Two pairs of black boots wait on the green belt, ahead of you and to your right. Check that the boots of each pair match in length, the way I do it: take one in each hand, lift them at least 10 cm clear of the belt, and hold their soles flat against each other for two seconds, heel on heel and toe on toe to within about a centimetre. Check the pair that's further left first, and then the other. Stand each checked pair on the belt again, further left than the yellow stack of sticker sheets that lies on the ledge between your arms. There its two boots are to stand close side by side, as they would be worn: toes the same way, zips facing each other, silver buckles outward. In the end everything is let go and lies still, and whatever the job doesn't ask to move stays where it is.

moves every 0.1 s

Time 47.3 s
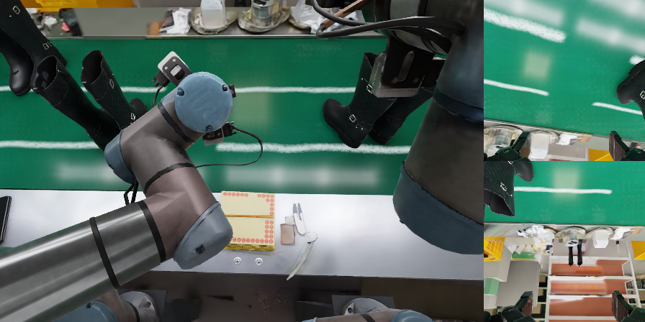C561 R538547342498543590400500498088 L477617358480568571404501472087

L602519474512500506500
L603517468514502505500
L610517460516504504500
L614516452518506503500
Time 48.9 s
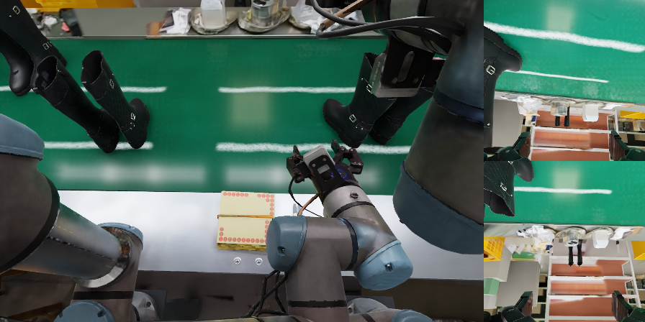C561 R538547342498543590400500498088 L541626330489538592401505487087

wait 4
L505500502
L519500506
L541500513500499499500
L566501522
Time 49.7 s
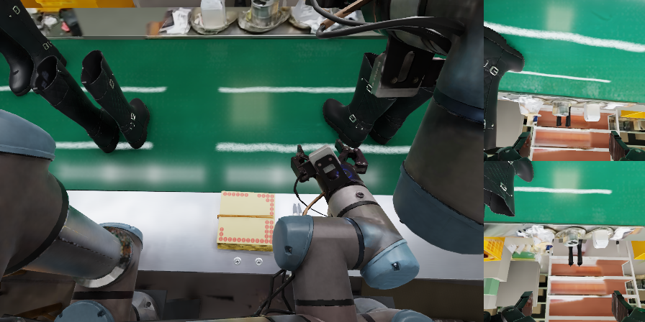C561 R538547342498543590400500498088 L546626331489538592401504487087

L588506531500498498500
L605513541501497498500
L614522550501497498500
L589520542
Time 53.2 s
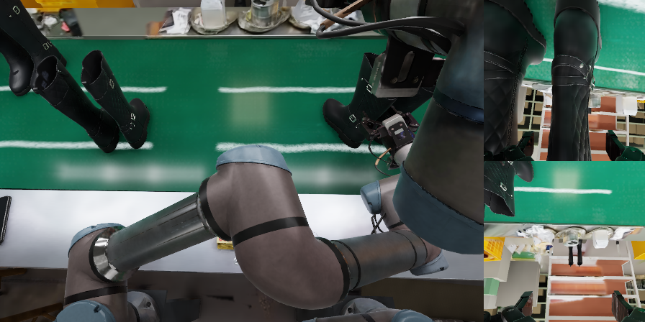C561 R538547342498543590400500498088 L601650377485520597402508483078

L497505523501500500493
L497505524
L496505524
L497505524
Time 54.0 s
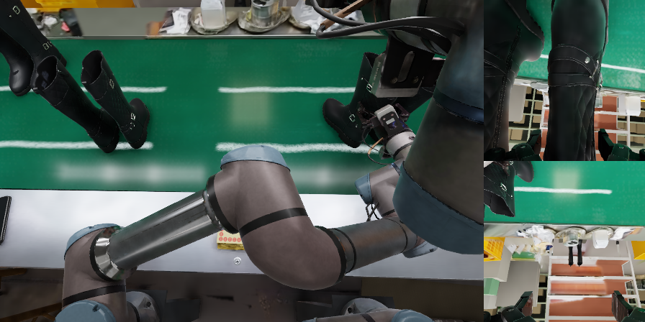C561 R538547342498543590400500498088 L599651386485519597402508483067

L499502505500500500460
L499501503500500500460
L493495501500500500460
L487489500500500500460
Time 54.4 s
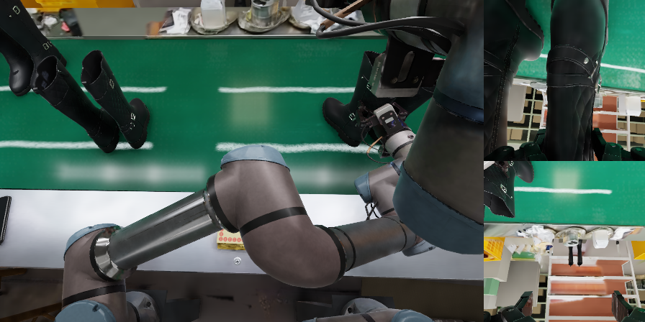C561 R538547342498543590400500498088 L599651387485519597402508483055

L476477497
L466465495
L470465494
L475470495
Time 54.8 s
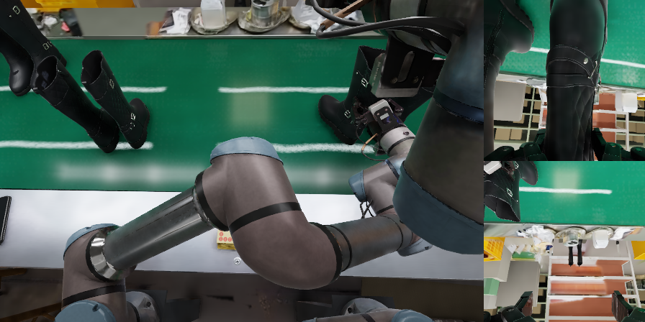C561 R538547342498543590400500498088 L593647387485519597402507483055

L484480497
L491487498
L495491499
L497494499
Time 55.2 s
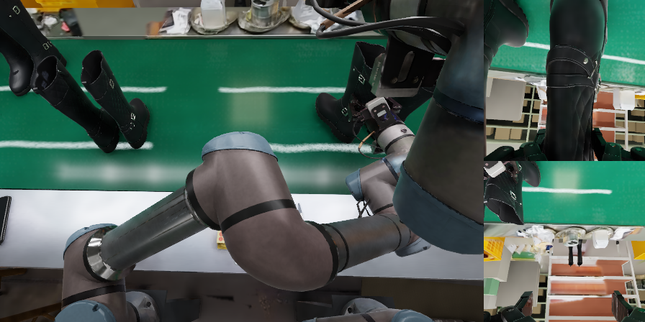C561 R538547342498543590400500498088 L590643386485519597402507483055

L499495499
L499496499
L500497500
hold
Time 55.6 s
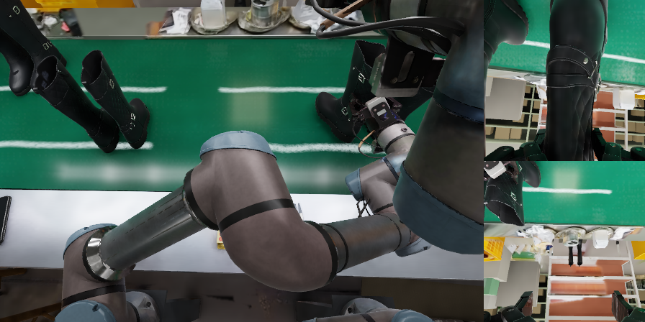C561 R538547342498543590400500498088 L589642386485519597402508483055

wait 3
L500501500
L498501500500500498490
L494502501500500495490
L489503502500500490490
L484503503501500486490
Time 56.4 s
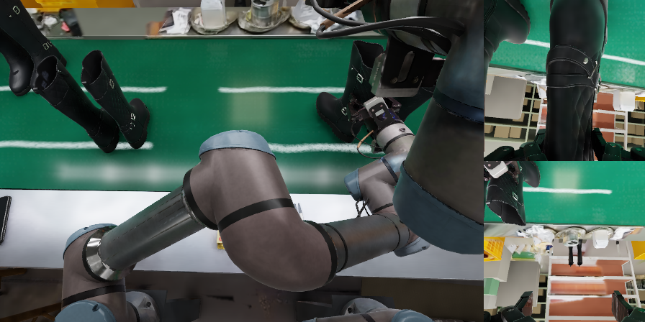C561 R538547342498543590400500498088 L588642386486520597402512483055

L479502503501500481490
L475502503502501477490
L470501503502501474490
L466499503503502470490
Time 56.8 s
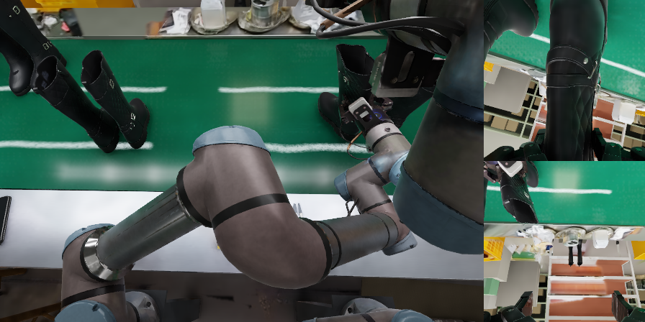C561 R538547342498543590400500498088 L583642387490520597406529484055

L461497502503502468490
L457495501504503465490
L453493500504503464490
L450490498505504462490
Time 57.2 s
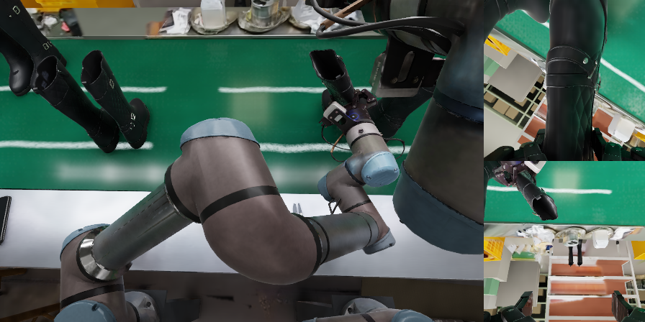C561 R538547342498543590400500498088 L573641387497519598417555487055

L446487496506504461490
L443484494507505461490
L440481492508505460490
L438478489508505461490
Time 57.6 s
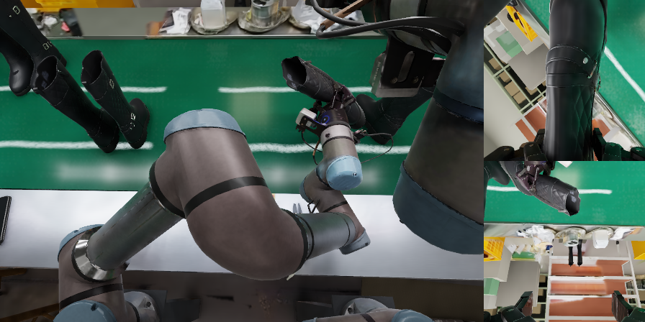C561 R538547342498543590400500498088 L560638385506512599439579494055

L436476487509506462490
L434474485509506463490
L434473483509506464490
L435473481510506466490
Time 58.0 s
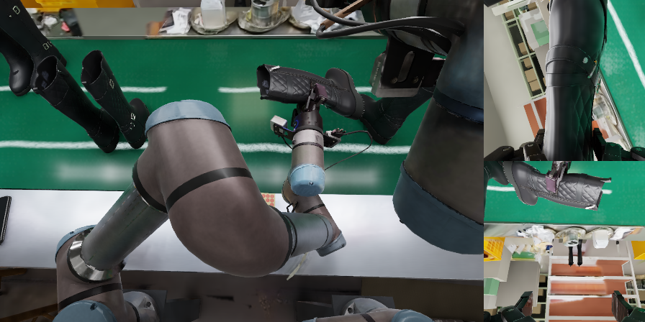C561 R538547342498543590400500498088 L546633382512503599463593502055

L436473480510506469490
L439474480509506471490
L444476480509505474490
L449479481508505478490
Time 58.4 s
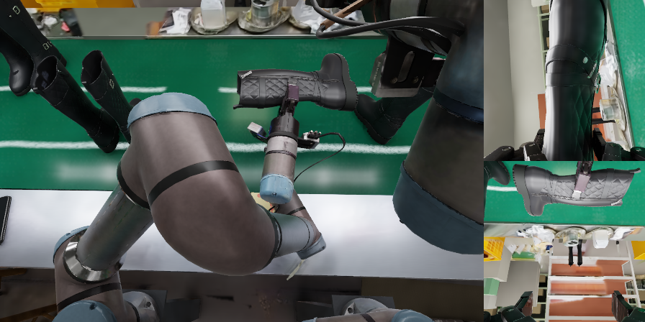C561 R538547342498543590400500498088 L531626378516491598488599511055

L456482483507504481490
L465485486506503485490
L474489490504503489490
L484493493503502493490
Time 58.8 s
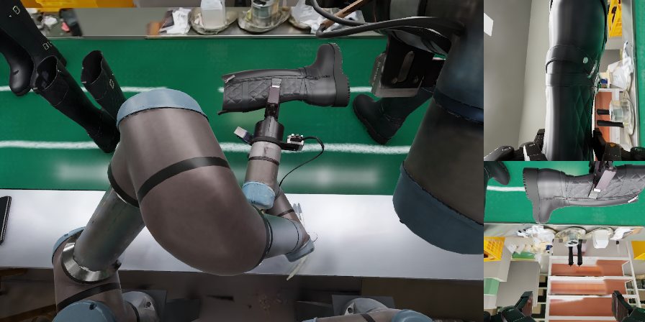C561 R538547342498543590400500498088 L521622373517482597505598518055

L491496496502501496490
L495498498
L498499499
hold
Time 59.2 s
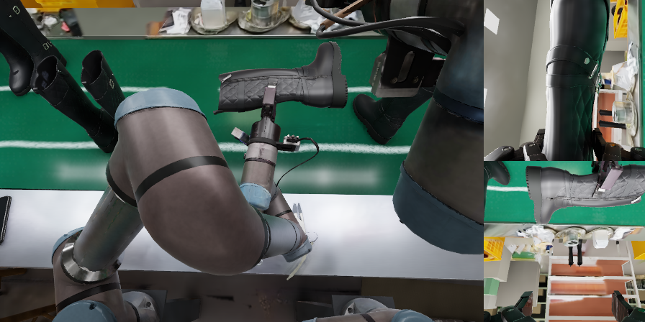C561 R538547342498543590400500498088 L519621373517480597507598519055

hold
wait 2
R502503502
R506512509499499499500
R513526520497498498500
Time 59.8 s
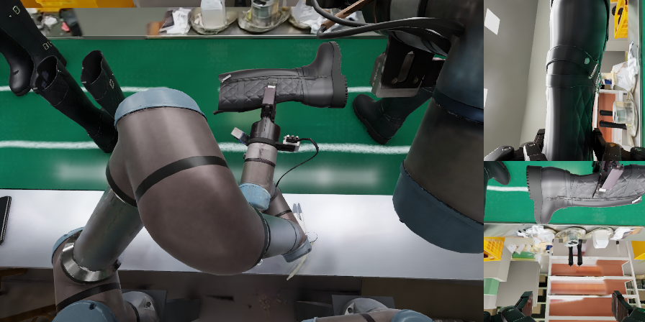C561 R538548343498543590400500497088 L519621373517480596508598519055

R522543532495496497500
R533561543493495497500
R545577551491493497500
R558590554491492497500
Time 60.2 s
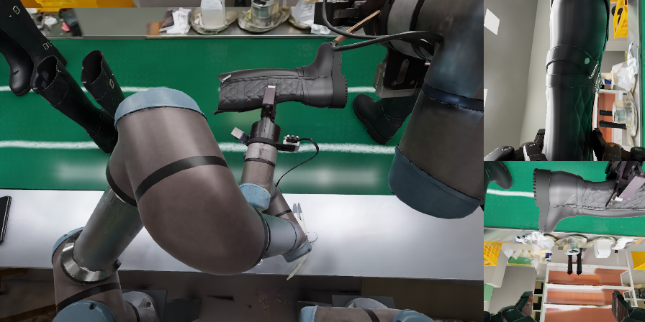C561 R545561352496548588400503493088 L519621373517480596507598519055

R571599552491491498500
R559578538494493499500
R568581532495492500500
R576582524498492502500
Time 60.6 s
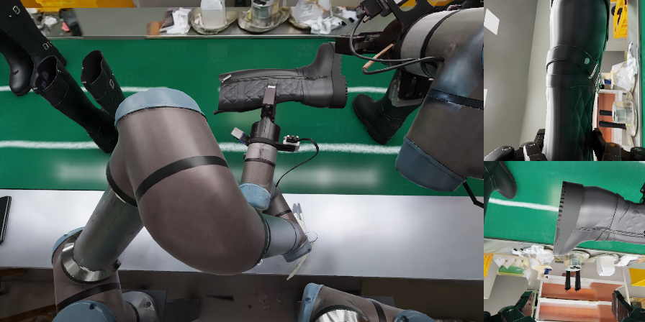C561 R560582363490553584401504486088 L519621373517480596507598519055

R587587518500491503500
R596588508503491505500
R576566502504493504500
R576560493507494505500
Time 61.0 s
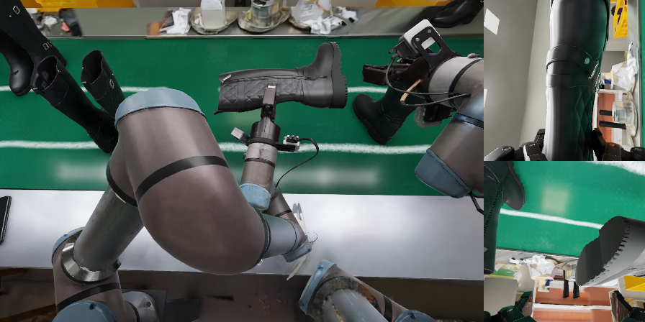C561 R581602367483552584402501479088 L519621373517480597507598519055

R575553485510496505500
R578549477514497505500
R578543470517498504500
R573534465518500503500
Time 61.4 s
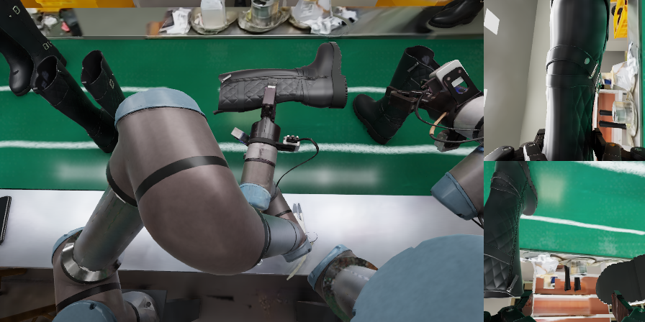C561 R599614363478543588403499476088 L519621373517480596507598519055

R565525464519501502500
R555517465518502501500
R543510470515502500500
R531506476512502500500
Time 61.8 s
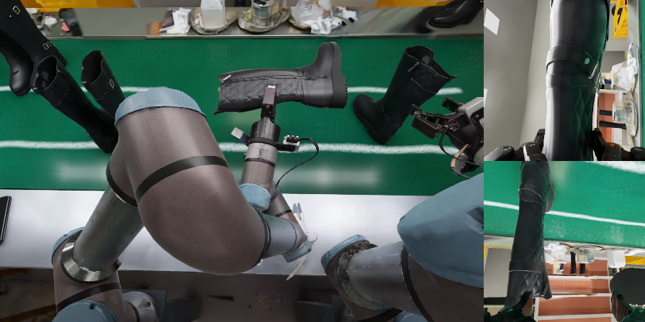C561 R613619355478529593403501477088 L519621373517480596507598519055

R519503484508502500500
R511502491504501500500
R505501495
R503501498
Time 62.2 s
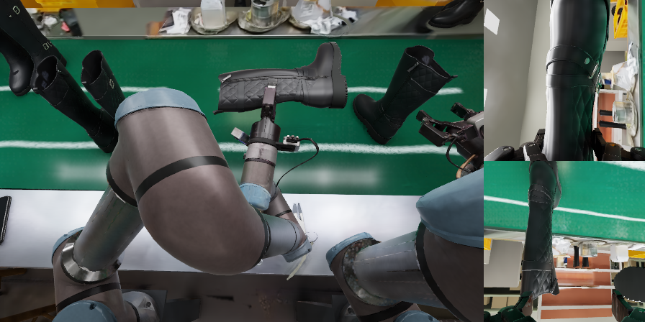C561 R617619353479525595402502478088 L519621373517480596507598519055

hold
hold
hold
hold
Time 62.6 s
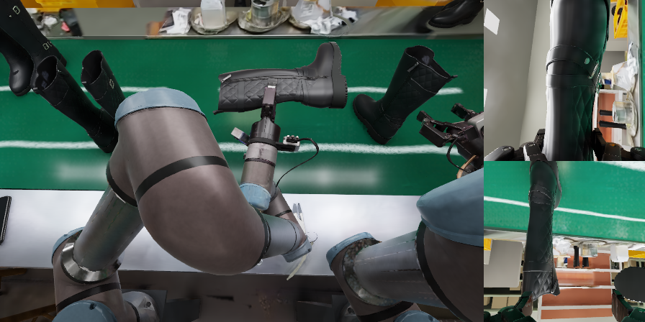C561 R617620352479524595402502478088 L519621373517480596507598519055

hold
R502501502
R509505508
R518513517501499500500
R528524527
R534538536502498500500
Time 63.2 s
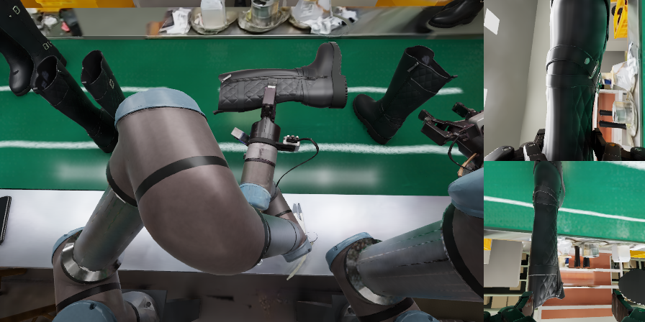C561 R621622356479524595403502478088 L519621373517480596507598519055

R535551542
R532563545502498500500
R525569543503498500500
R517567537502498500500
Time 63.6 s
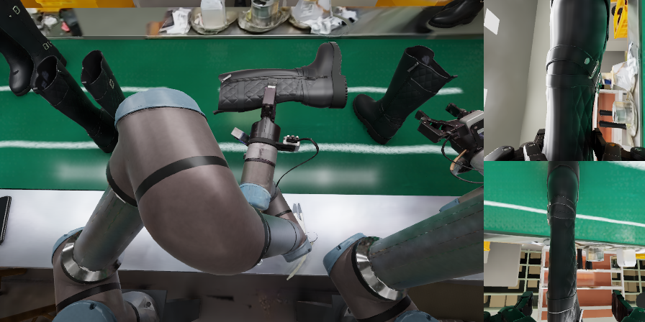C561 R629635366477522595403503476088 L519621373517480596507598519055

R510556528
R505539518
R502524510
R501513506
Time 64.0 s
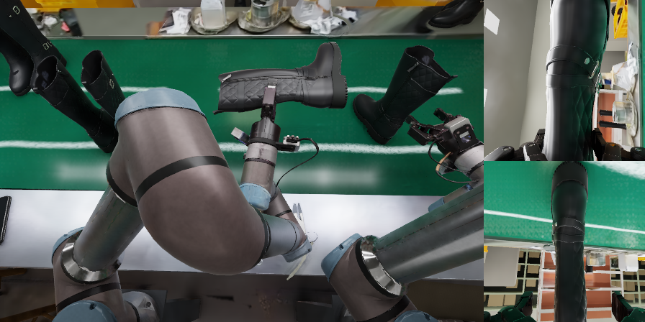C561 R631646371476521595403503475088 L519621373517480596507598519055

R500507503
R500503502
R499502501
hold
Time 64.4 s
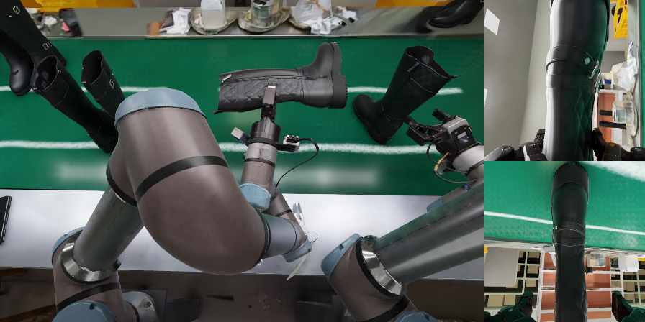C561 R631647372476521595403503475088 L519621373517480596507598519055

hold
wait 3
R500500502
R499500504
R498502510
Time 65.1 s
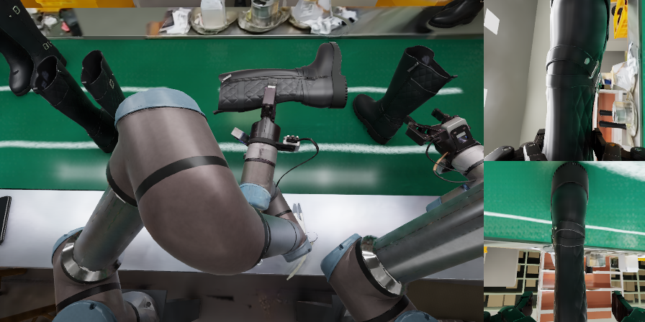C561 R630647372476521595403503475088 L519621373517480596507598519055

R497503515
R496504519
R496504522
R495504523
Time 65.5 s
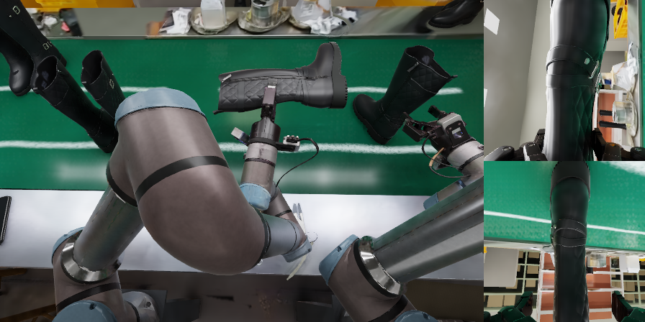C561 R629648376476521595403503475088 L519621373517480596507598519055

R495505524
R495505524
R495505523
R495505523501500500487
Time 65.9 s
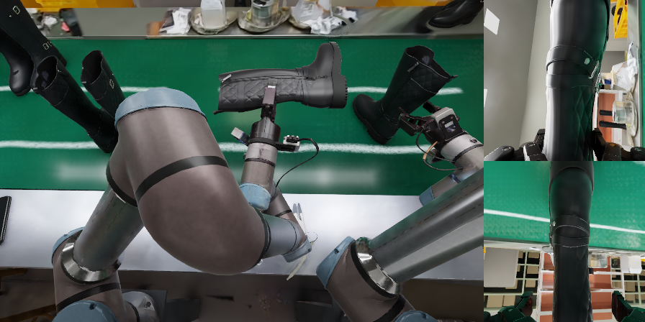C561 R628649381476521595403503475088 L519621373517480596507598519055

R495505523501500500487
R494505523501500500487
R494505523
R494505524
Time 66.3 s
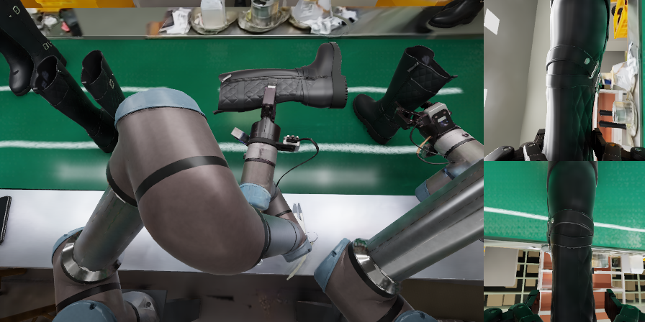C561 R627650387476521595403503475075 L519621373517480596507598519055

R495504519
R497503515500500500460
R498502511500500500460
R499502507500500500460
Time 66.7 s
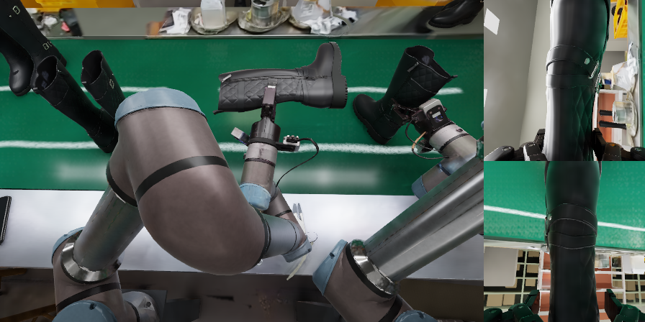C561 R626651391476521595403503475075 L519621373517480596507598519055

R499501505
R499501503500500500460
R499501503500500500460
R499493499500500501460
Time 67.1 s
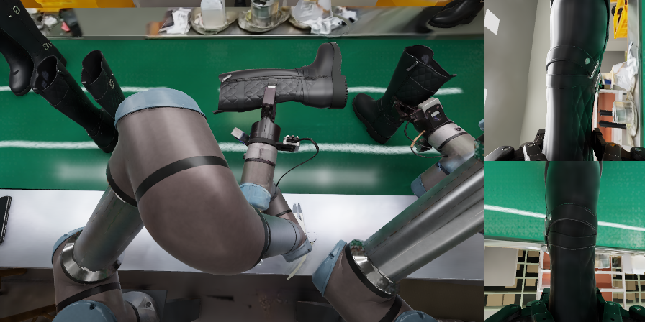C561 R625651392476521595403503475049 L519621373517480596507598519055

R498486497499500502460
R496477492499501508490
R494469488499501514490
R494469485498503521490
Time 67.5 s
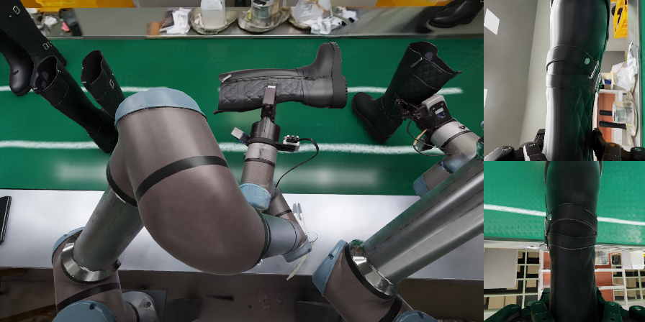C561 R625647391476520595403497476049 L519621373517480596507598519055

R494471484498503527490
R494475484497504530490
R494477484497504532490
R494478484497504533490
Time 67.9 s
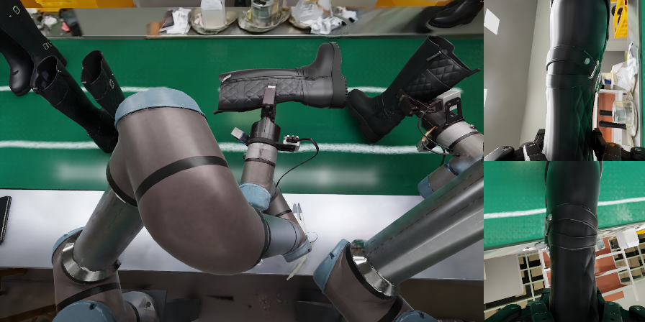C561 R623641387474517595406473479049 L519621373517480596507598519055

R494479484497504533490
R494479484498504533490
R494479485498504533490
R494480485498504533490
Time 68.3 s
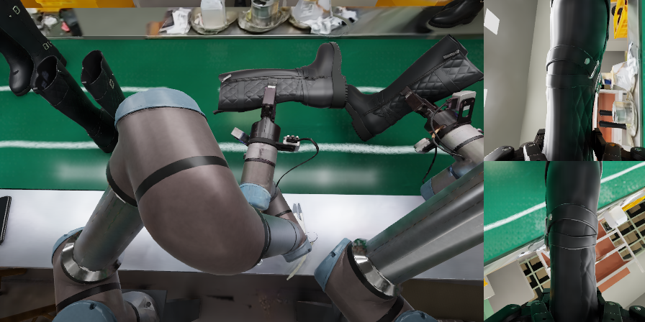C561 R622637384474512596416448484049 L519621373517480596507598519055

R494480485497504534490
R494480484497504534490
R494480484497504534490
R494480484497504534490
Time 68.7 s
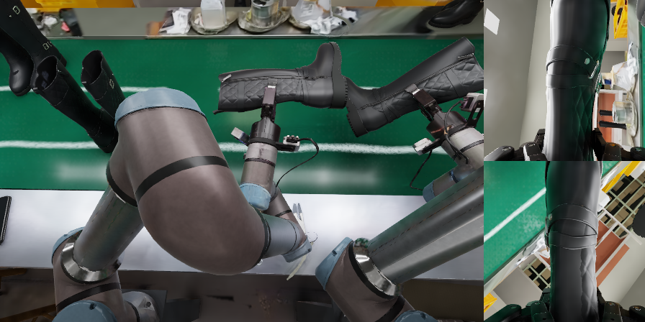C561 R620632380474508596434426488049 L519621373517480596507598519055

R494480484497504533490
R494480485497504533490
R494480485497505533490
R494480485497505533490
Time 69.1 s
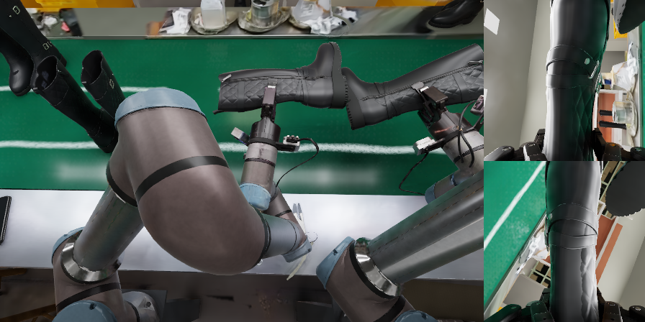C561 R619628377476504597457410493049 L519621373517480596507598519055

R494480485497505534490
R494480485497504533490
R494481485498504533490
R496484487498503526490
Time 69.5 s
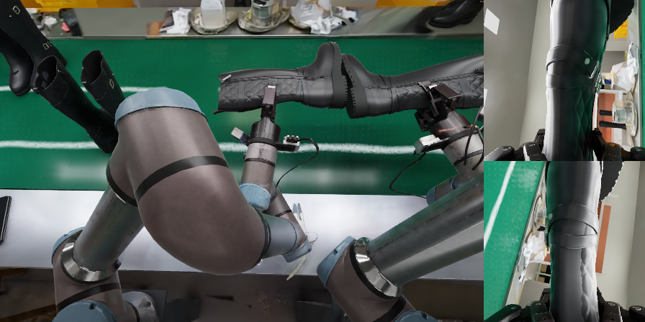C561 R617624373479500598484401497049 L519621373517480596507598519055

R497488490499503520490
R498492493499502513490
R499494496500501507490
R500496498500501504490
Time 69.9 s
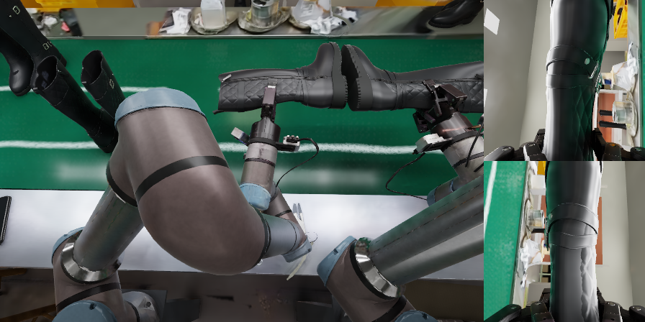C561 R617622371481499598497400498049 L519621373517480596507598519055

R500497499
R500498499
hold
hold
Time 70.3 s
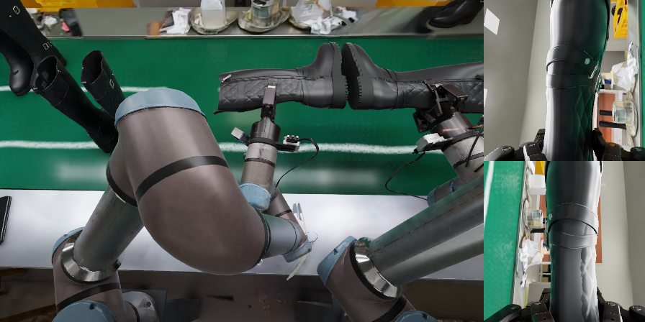C561 R617621371481499598498400498049 L519621373517480596507598519055

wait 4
R499500500 L501500500
R497500500 L502500500
R496500501 L504500499
R496500501 L505500499
R495500501 L505500499
R495500501 L505500499
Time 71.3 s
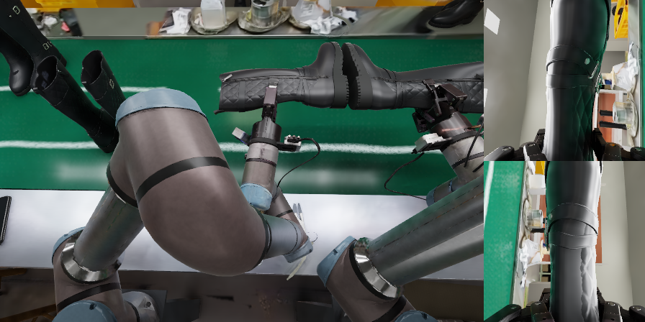C561 R616621371482499598498400498049 L520621372517480596508598519055

R495500501 L505500500499500501490
R495500500 L505500500
R495500500500500499490 L505500500
R496500500 L504500500
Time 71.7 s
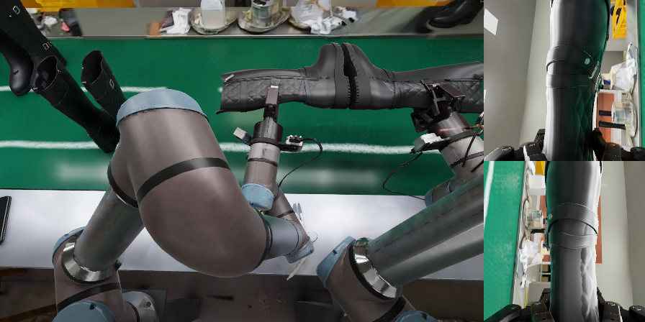C561 R615621371482499598498400498049 L521621372517481597507598519055

R496500500 L504499499
R496500501 L504499499
R496500501 L504499499
R496500501 L504499500
